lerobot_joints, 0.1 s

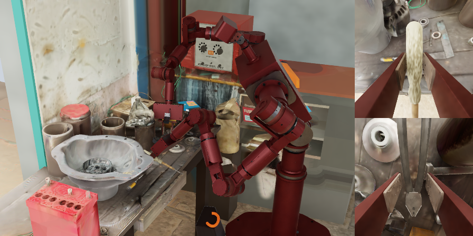R joints 36 82 -20 -73 103 57 -22, 425 -116 48, 4 26 -96, 99 -12 0, 34. L joints 16 91 -43 -111 -7 105 -21, 465 199 103, 62 -17 -77, -46 -87 -17, 21. Camera 295 1782 1090, 4 -89 -45, -100 -4 0
{"right_j1.pos": 36.1, "right_j2.pos": 82.4, "right_j3.pos": -20.1, "right_j4.pos": -73.1, "right_j5.pos": 103.2, "right_j6.pos": 57.0, "right_j7.pos": -21.5, "right_grip.pos": 46, "left_j1.pos": 16.4, "left_j2.pos": 91.2, "left_j3.pos": -43.4, "left_j4.pos": -111.1, "left_j5.pos": -6.5, "left_j6.pos": 104.7, "left_j7.pos": -20.9, "left_grip.pos": 28}

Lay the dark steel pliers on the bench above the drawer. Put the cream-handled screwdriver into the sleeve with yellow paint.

{"right_j1.pos": 35.7, "right_j2.pos": 80.8, "right_j3.pos": -19.1, "right_j4.pos": -73.4, "right_j5.pos": 104.1, "right_j6.pos": 56.2, "right_j7.pos": -23.8, "right_grip.pos": 0, "left_j1.pos": 16.1, "left_j2.pos": 92.8, "left_j3.pos": -43.7, "left_j4.pos": -111.0, "left_j5.pos": -5.5, "left_j6.pos": 105.4, "left_j7.pos": -20.7, "left_grip.pos": 0}
